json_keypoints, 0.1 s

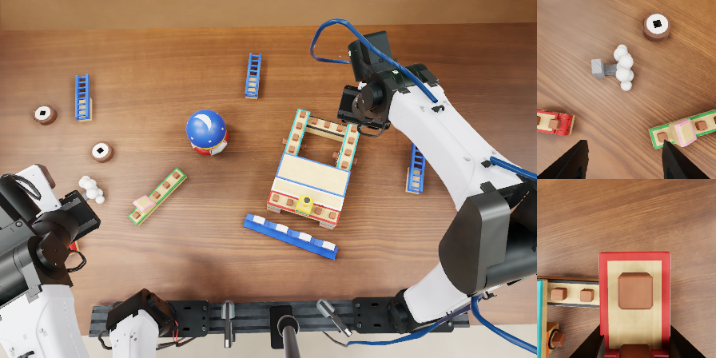R 414 -174 130, 35 -7 -93, -26 -96 -2, 31. L 195 377 190, 48 30 -82, 53 -85 0, 43. Camera 61 29 780, 30 -1 -95, -2 -100 0
{"right": {"points": [372.0, -165.3, 242.1, 421.1, -149.5, 130.7, 407.6, -198.8, 129.5]}, "left": {"points": [137.4, 341.1, 288.8, 211.9, 350.0, 190.0, 178.7, 403.5, 189.9]}}

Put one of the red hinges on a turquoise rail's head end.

{"right": {"points": [374.5, -169.7, 219.0, 415.7, -172.7, 105.9, 409.6, -191.7, 105.9]}, "left": {"points": [137.3, 341.3, 288.7, 212.0, 350.0, 189.9, 178.4, 404.0, 189.8]}}
